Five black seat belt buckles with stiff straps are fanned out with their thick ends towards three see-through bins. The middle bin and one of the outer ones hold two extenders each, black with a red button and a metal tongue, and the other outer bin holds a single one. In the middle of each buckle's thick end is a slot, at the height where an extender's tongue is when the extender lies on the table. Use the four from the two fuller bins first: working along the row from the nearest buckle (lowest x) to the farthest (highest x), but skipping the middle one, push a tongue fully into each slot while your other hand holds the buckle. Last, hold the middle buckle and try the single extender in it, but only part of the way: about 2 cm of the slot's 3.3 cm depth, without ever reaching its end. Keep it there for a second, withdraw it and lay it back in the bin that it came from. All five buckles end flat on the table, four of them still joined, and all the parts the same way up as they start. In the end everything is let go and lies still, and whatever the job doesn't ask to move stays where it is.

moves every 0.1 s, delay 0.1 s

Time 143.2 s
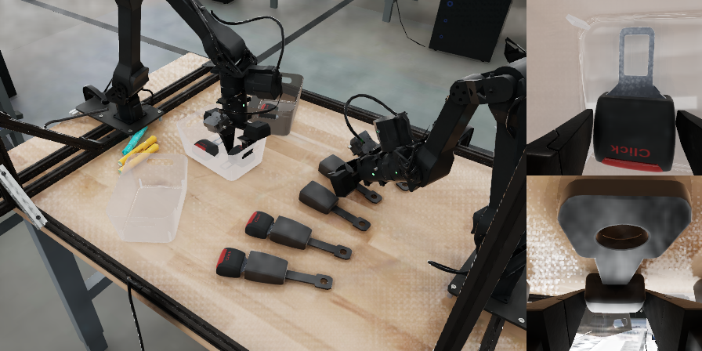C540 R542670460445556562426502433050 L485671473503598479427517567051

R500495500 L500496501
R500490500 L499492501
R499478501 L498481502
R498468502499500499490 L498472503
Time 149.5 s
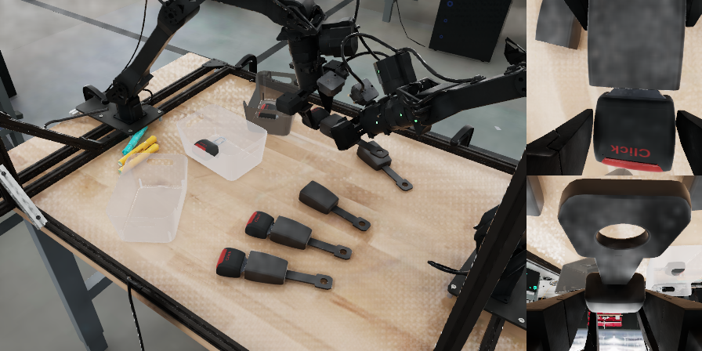C540 R540642462449562559426502433050 L531644473525597499427518435051

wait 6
L501501499496500496490
L500503500492500493490
L500504500491500492490
L500502500491500492490
L500501499495500495514
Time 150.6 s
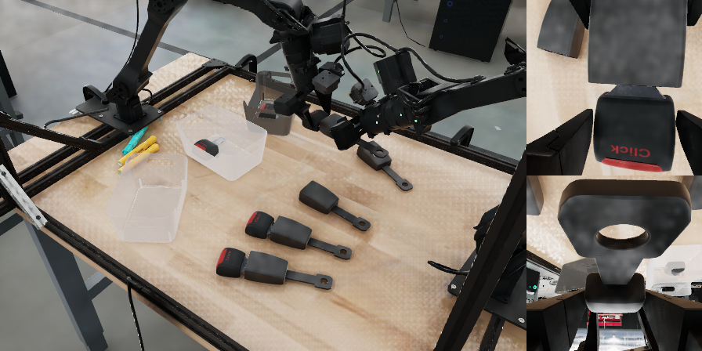C540 R540641462448562559426502433050 L531645473534593488429518432051

L500500499498500499510
L500499499500500500509
hold
hold
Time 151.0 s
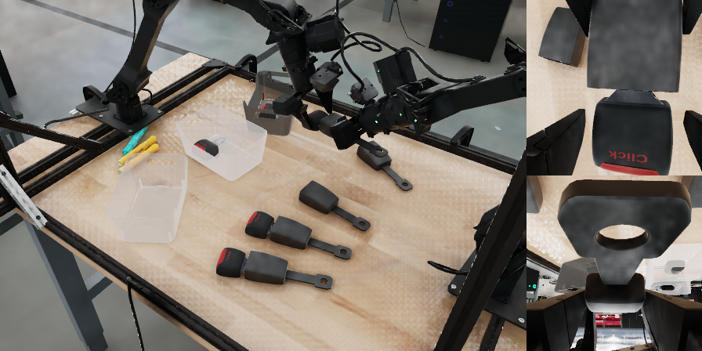C540 R540641462448562559426502433050 L531645472536592486429518432061

hold
L497492502
L493484503
L491477504
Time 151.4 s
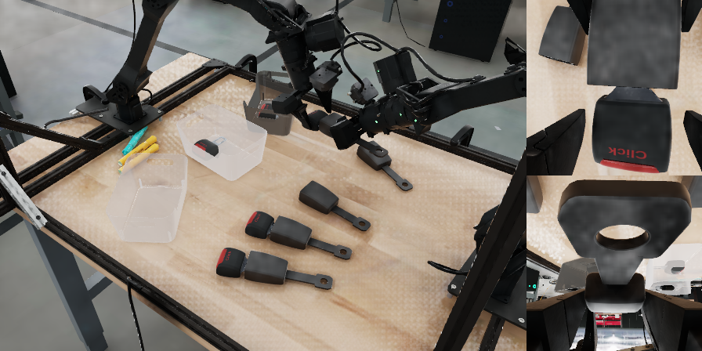C540 R540641462448562559426502433050 L530642473536592486429517432061

L490475504
L494485502494486502500
L498495501487471505500
L500500500484463506500
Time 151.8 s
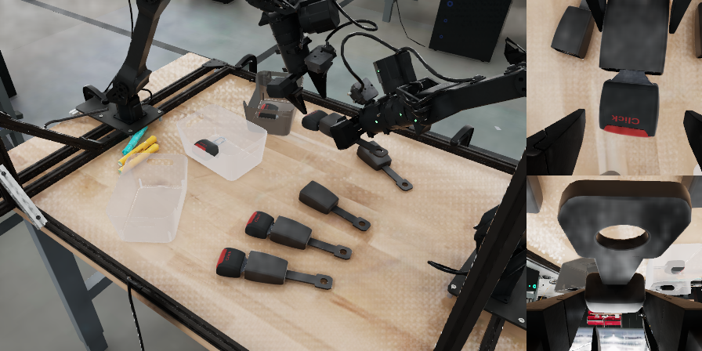C540 R540641462448562559426502433050 L528636474536592486443510419061

L500500500484464506500
L500501500484464506500
L500501499484464506500
L500500500484464506500
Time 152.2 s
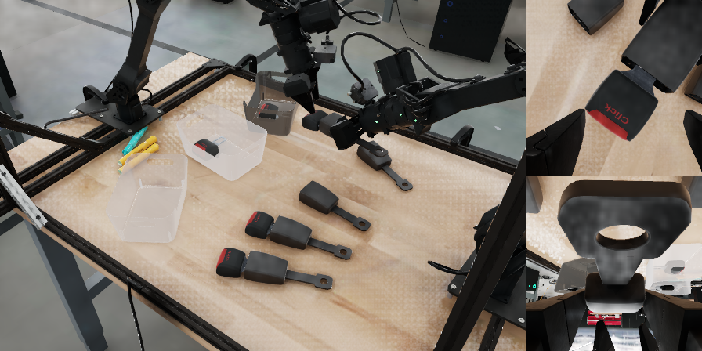C540 R540641462448562559426502433050 L527636474536592485490488401061

L500500500485464506500
L500500500485464506500
L501500501484464506500
L500501501491479503500
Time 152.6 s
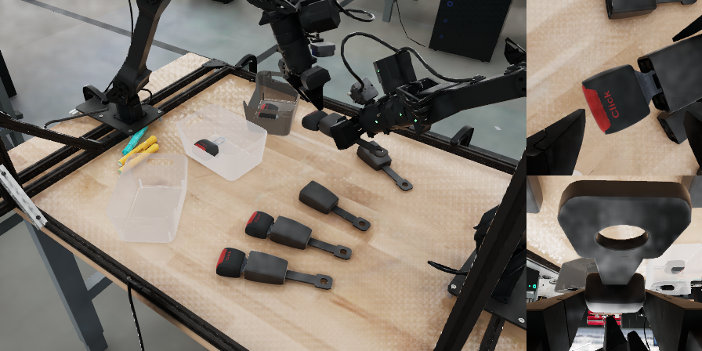C540 R540641462448562559426502433050 L527636474537592485541470414061

L500501500497493501500
hold
hold
hold
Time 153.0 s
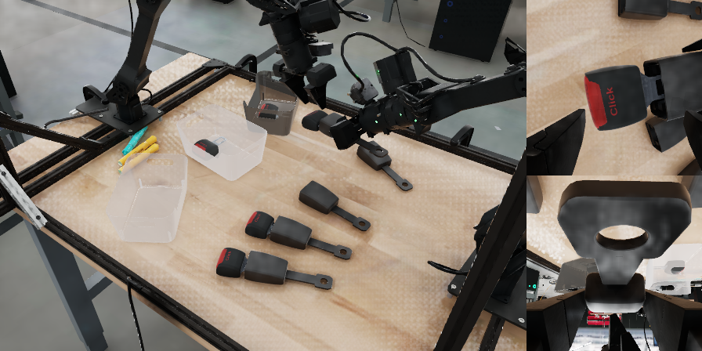C540 R540641462448562559426502433050 L527636474537592485546468417061

R501505499
R503511499501500501490
R502514498502500502490
R502513498
R502513498502500501490
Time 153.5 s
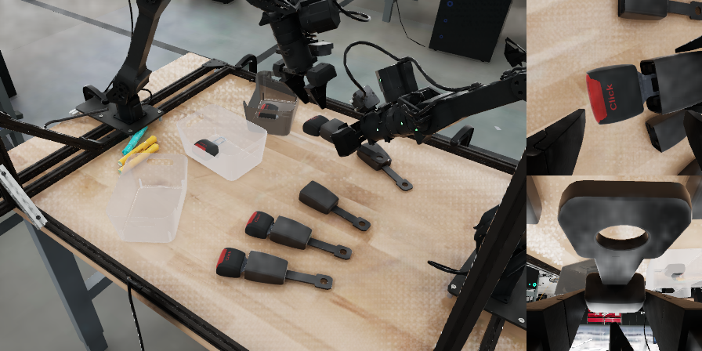C540 R541646461447560560426502433050 L527636474537592485546468417061

R502512499
R502513499501500502490
R502512499501500502490
R502513499
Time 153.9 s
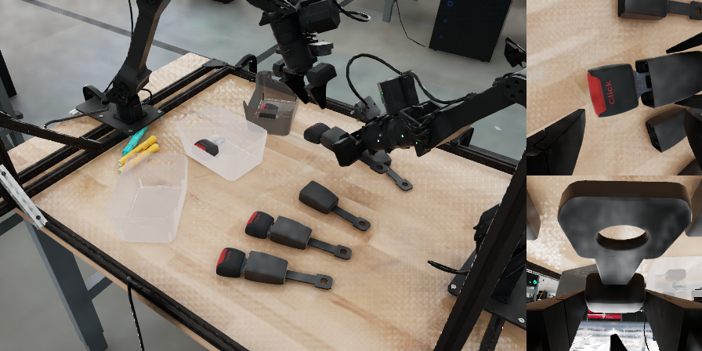C540 R542651460446558561426502433050 L527636474537592485546468417061

R501513499502500501490
R501514499
R501513499
R501513499501500501490
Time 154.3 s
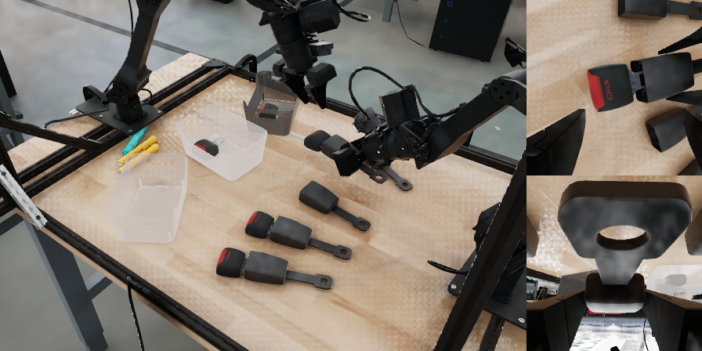C540 R542656460445556562426502433050 L527636474537592485546468417061

R501514499
R501513500
R500513500
R500513500
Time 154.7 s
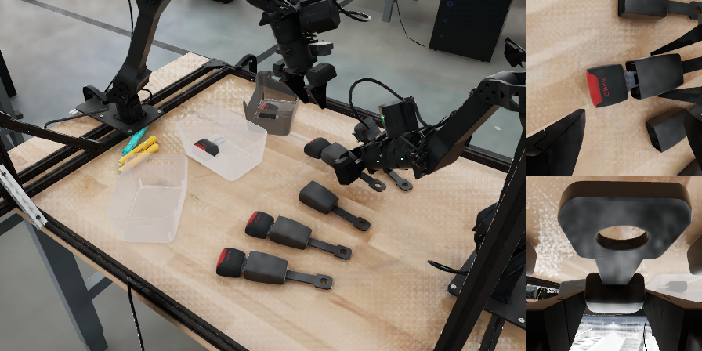C540 R542662460445555563426502433050 L527636474537592485546468417061

R500513499
R500513500
R500513501
R498510503
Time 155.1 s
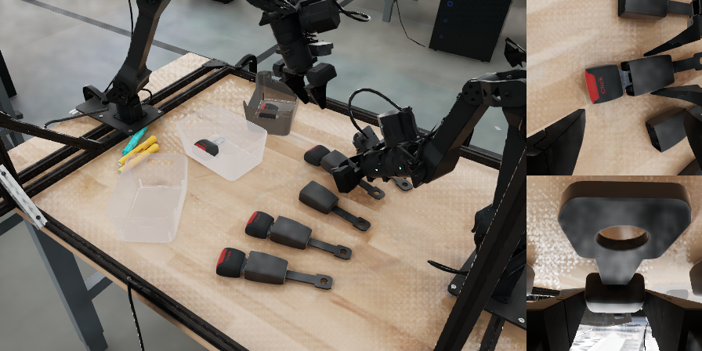C540 R542667460445555563426502433050 L527636474537592485546468417061

R498509503
R498505502
R499504501
R499502501501500501518
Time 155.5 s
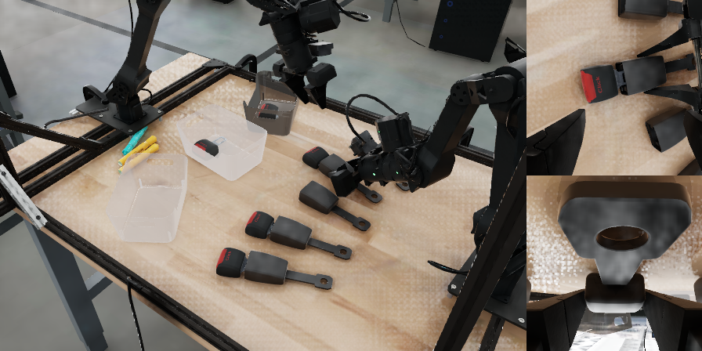C540 R542669460445555562426502433050 L527636474537592485546468417061

R500501501500500501518
R500501500500500500517
R501502499
hold
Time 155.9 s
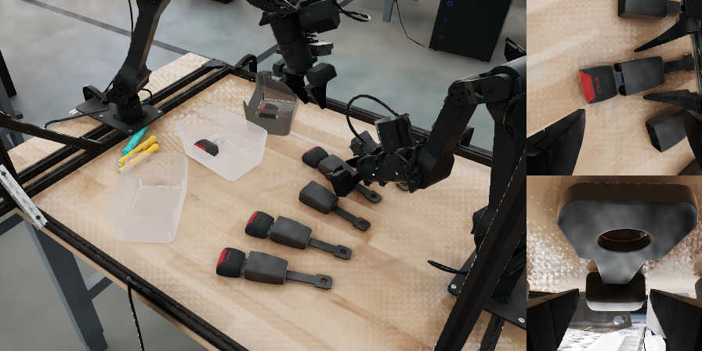C540 R541669461444554563426502433067 L527636474537592485546468417061

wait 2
R502493498
R503485496
R505475494
R507468493
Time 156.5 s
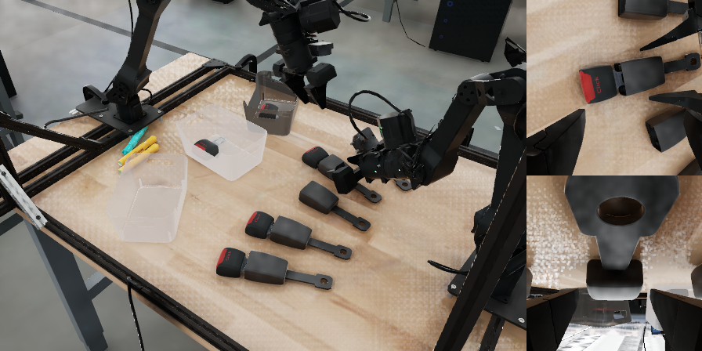C540 R543663460444554563426502433067 L527636474537592485546468417061

R504479496
R501494498
R500499500
hold
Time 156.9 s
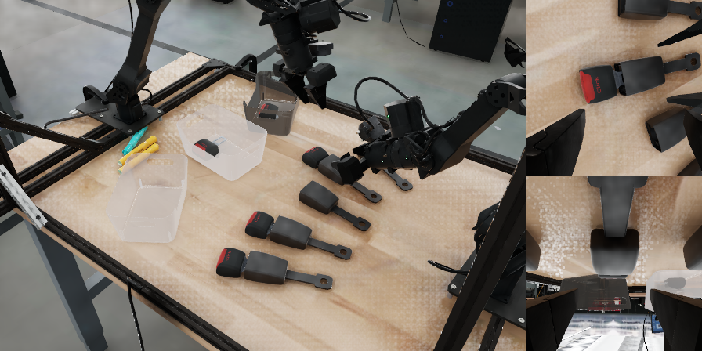C540 R544658458444554563426502433067 L527636474537592485546468417061

hold
hold
L493503498500499502500
L474509493501497507500
L449518489503493514500
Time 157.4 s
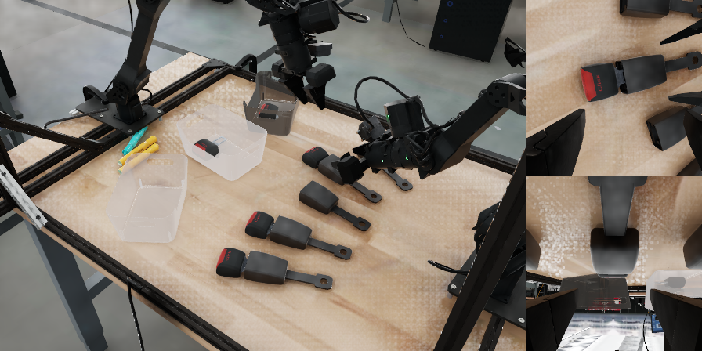C540 R544658458444554563426502433067 L524637473534593486549470418061

L428523491506490518500
L415525497510488520500
L410524505513488519500
L413520513515488516500
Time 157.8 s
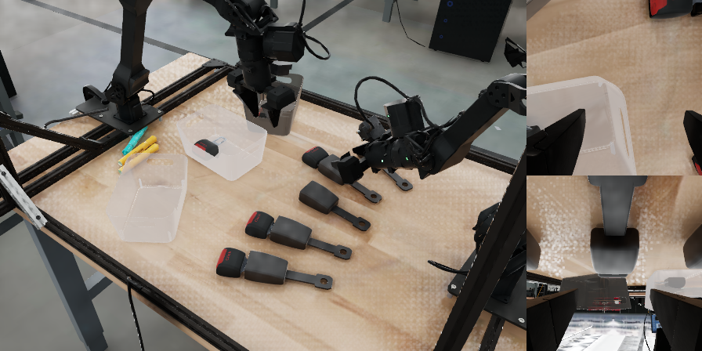C540 R544658458444554563426502433067 L491646471510599502565495424061

L424515520516489512500
L441510520514492508500
L465506515509495505500
L486502506503498502500
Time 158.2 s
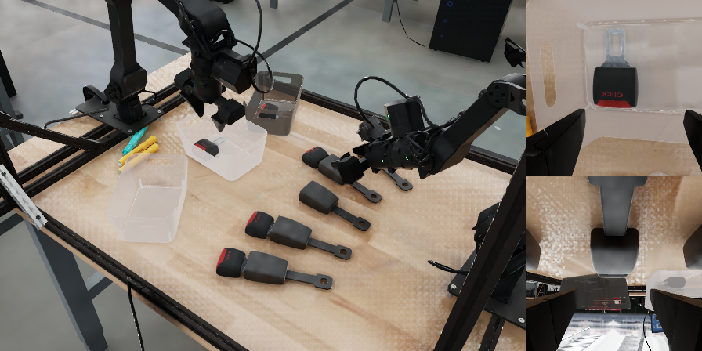C540 R544658458444554563426502433067 L466650478496598521573517434061

L497500501
hold
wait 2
R507500505499502500500
R523499516499507499500
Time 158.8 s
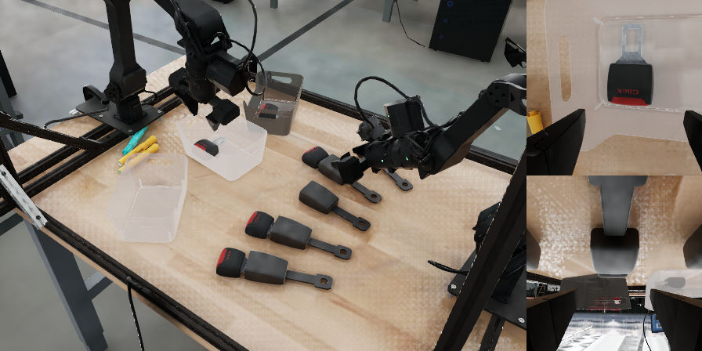C540 R544658459445554563426502433067 L466649478496598521573517434061

R542497528499512499500
R554497530499515499500
R552496526500514499500
R536497516500510499500
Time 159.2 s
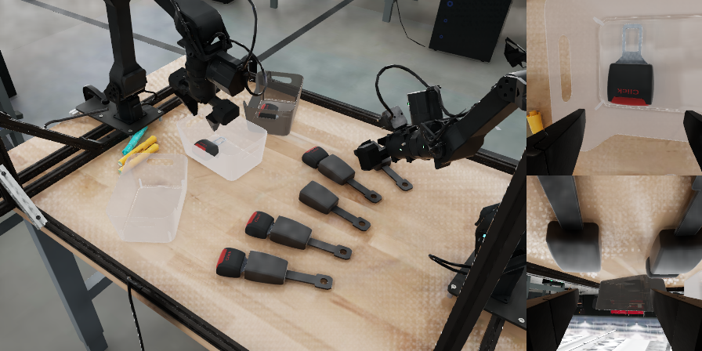C540 R563658469458556571414502448067 L466650478496598521573517434061

R516498507500504500500
R503499501
hold
hold
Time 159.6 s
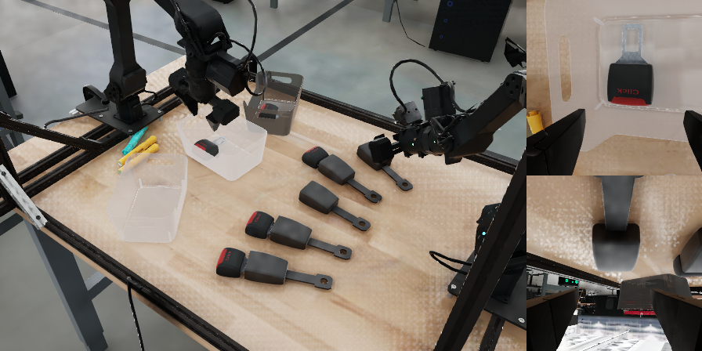C540 R567657471461556573413502451067 L466650478496598521573517434061

hold
R499503501 L500506501
R499506501 L500511502
R499507501 L500514503499500501500
R500507501 L500514503
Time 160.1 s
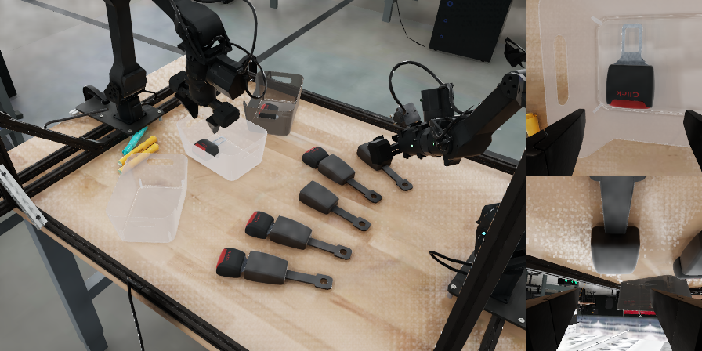C540 R567659471460556573413502451067 L466653479496598520573517434061

R500506502 L501513503498500502500
R500507502 L501513503
R499507502 L501513503498500501500
R499507502 L500513503498499501500
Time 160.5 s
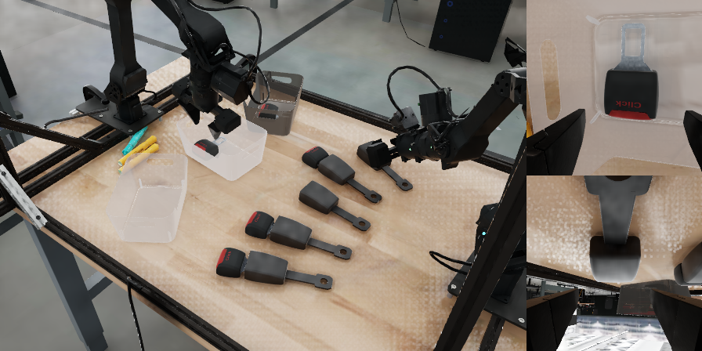C540 R567661472460556573413502451067 L466658480494598518573517434061

R500506502 L500513503
R500506502 L500513502
R500507502 L500513502
R500508501 L499514503
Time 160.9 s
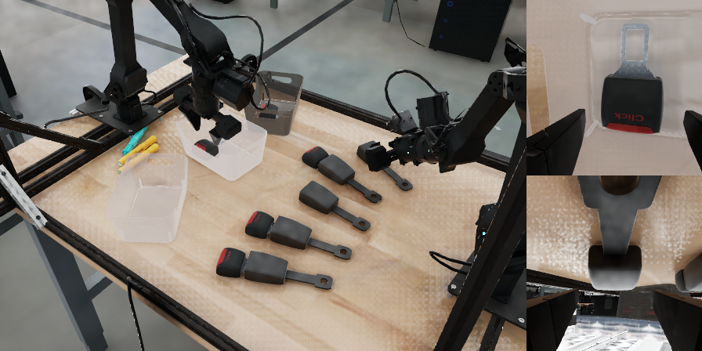C540 R566664472460556573413503450067 L466663481493598517574516434061

R499507502 L499514503
R500507502 L499514502
R500508502 L500512502
R499508502 L500510502
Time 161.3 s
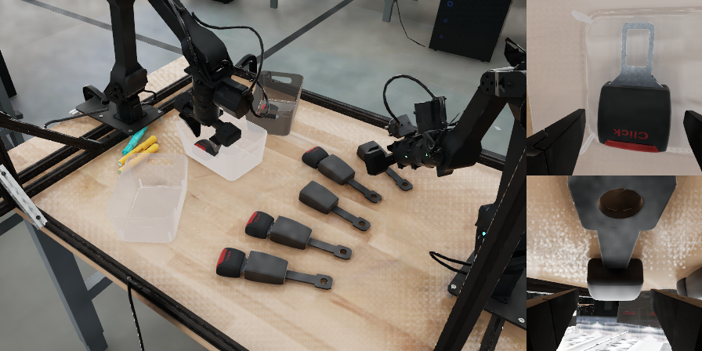C540 R566667473460556572413503450067 L465668482493598517574516434061

R499507502 L500508502
R499505502 L500506501
R500503502500501500460 L499503501500500500460
R500501501500500500460 L500501500500500500460
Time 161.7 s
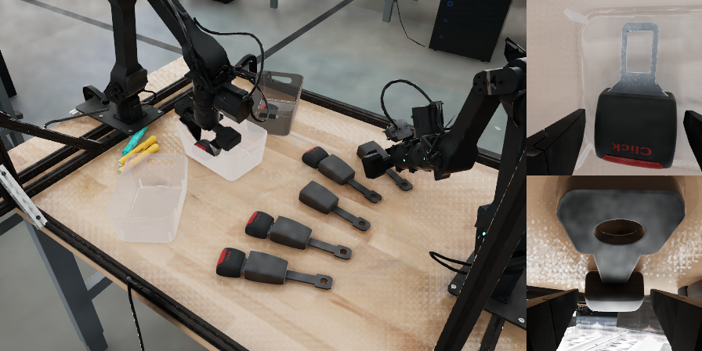C540 R566669474460556573413503451056 L465671483493598517574516434052

R500500500500500500460 L500500500500500500460
R501500500500500500460 L500500500500500500460
R501500500500500500460 L500500500500500500460
R500500500500500500460
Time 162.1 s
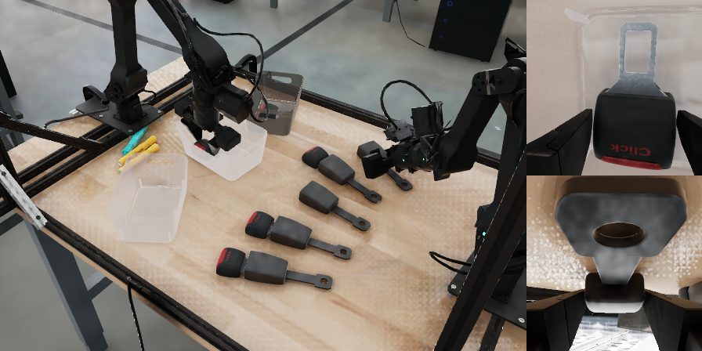C540 R566670474460556573413502451050 L465671483493598517574516434052

R500495500 L501496500
R500490500 L501492499
R491479504500498500490 L503481497
R482468507500496499490 L503473496
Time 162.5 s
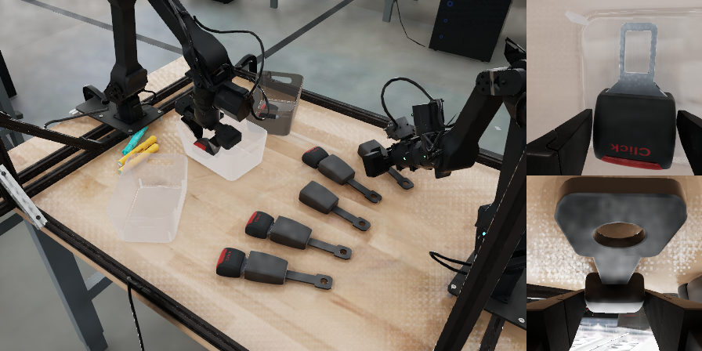C540 R565666474460557572413502450050 L466668482493598517574516434052

R472459509499493499490 L504464495
R468454510498491498490 L504460495
R465456511498491498490 L504462495
R464460511498491499490 L504466495
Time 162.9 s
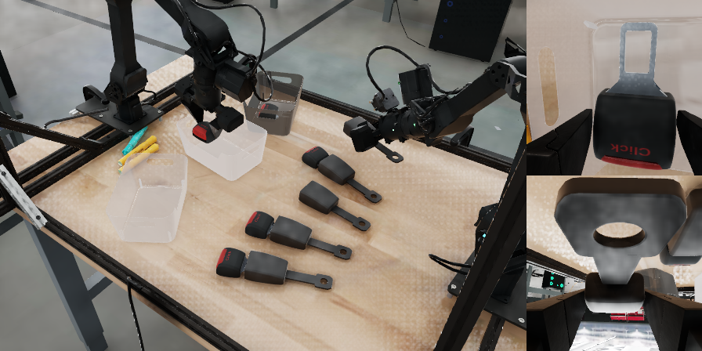C540 R553650478454560565419503441050 L467653480493598517573517434052

R477476508499494499490 L502479497
R490489504500497500490 L501491499
R496497502 L500498500
R496496502500499500490 L501497499
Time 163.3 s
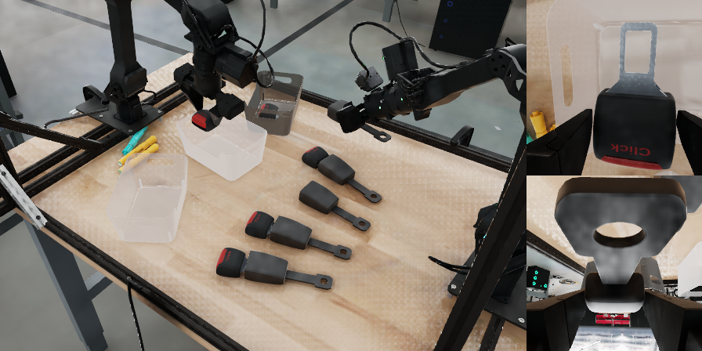C540 R546644480451561562423503436050 L468648480493598517573517434052

R496495502 L500497499
R496496502500499500490 L501498499
R496497501 L501498500
R496496501500499500490 L501497500
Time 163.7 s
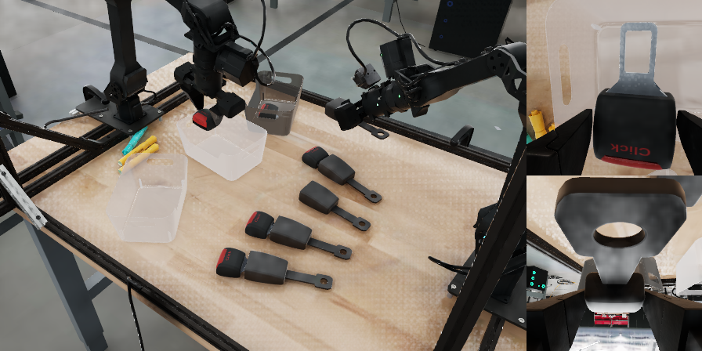C540 R545643480450562561424503436050 L468647479493598517573516434052

R495496502 L500497499
R495496502500498500490 L500497499
R496496502 L500498500
R498497501 L500499500499516503490
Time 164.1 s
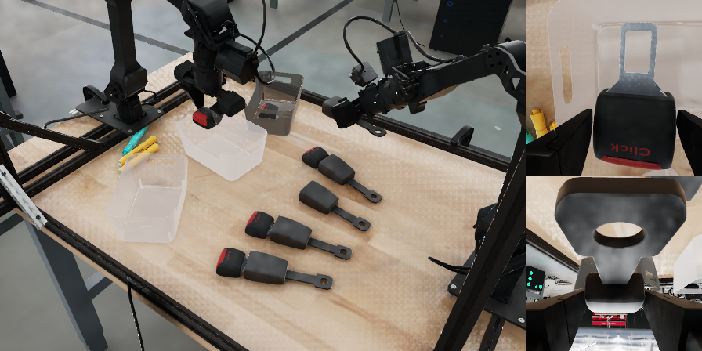C540 R543642480449562560425502434050 L468646479493598517573516434052

R499498501 L500499500498532505490
R499498501 L501499499498540507490
R499498501 L501500499498539507490
L500500500497538507490
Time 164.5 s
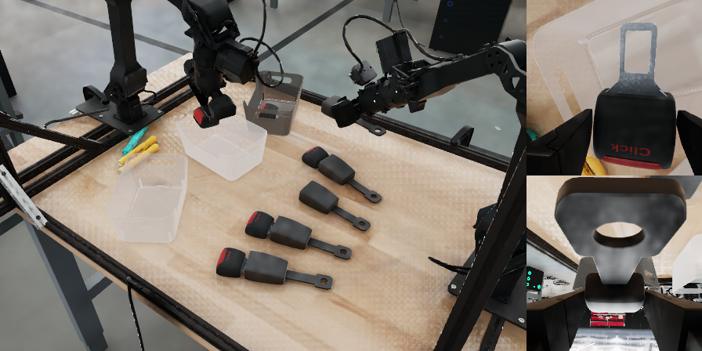C540 R543641481449562560425502434050 L469646479493598517534518408052

L500500500497539506490
L500500500498539506490
L500499500498539507490
L500499500498539507490
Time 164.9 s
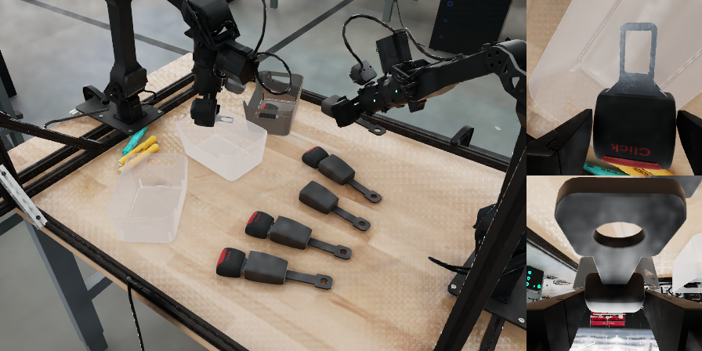C540 R543641481449562560425502434050 L468646479492598517479515403052

L500500500498539507490
L500500500498538506490
L500500500498538507490
L500500500499523504490
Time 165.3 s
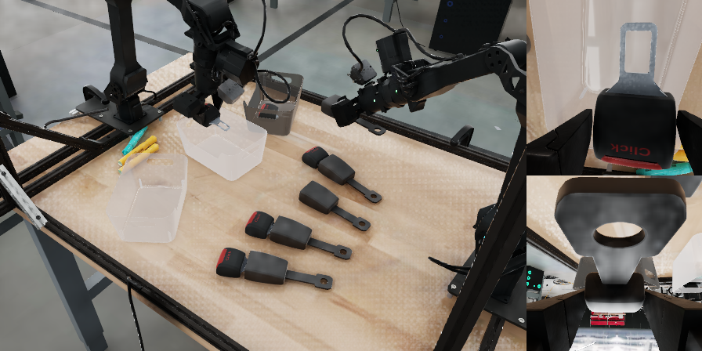C540 R543641481449562560425502434050 L468646480492598518431507428052

L500499499499508501490
hold
hold
hold
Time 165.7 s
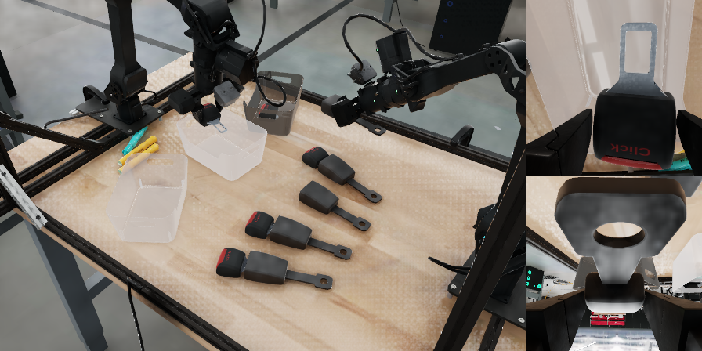C540 R543641481449562560425502434050 L469646479492598518426506433052

hold
L508500500499500500490
L529499499496501497490
L557498503492501493490
L580497511490501490490
L593496524491501487490
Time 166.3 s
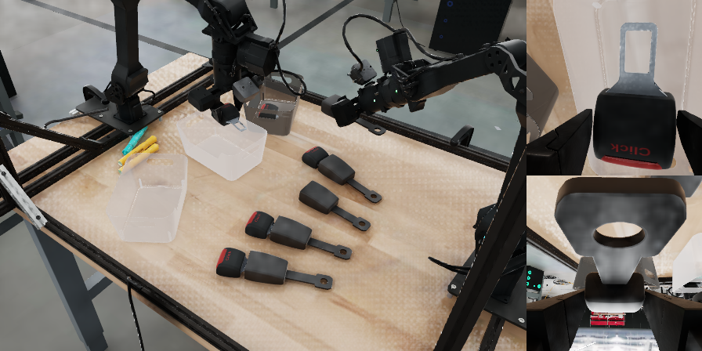C540 R543641481449562560425502434050 L488645481499600509426505433052

L595496537493501485490
L586496546495501485490
L567496546498501487490
L541498532499501492490
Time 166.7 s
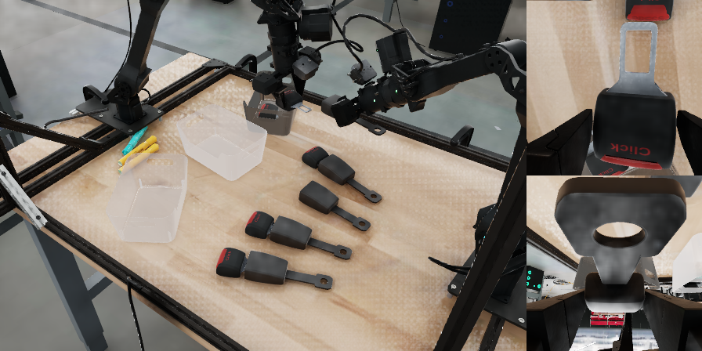C540 R543641481449562560425502434050 L522644498519598501427514433052

L517499513500501497490
L504500502
hold
hold
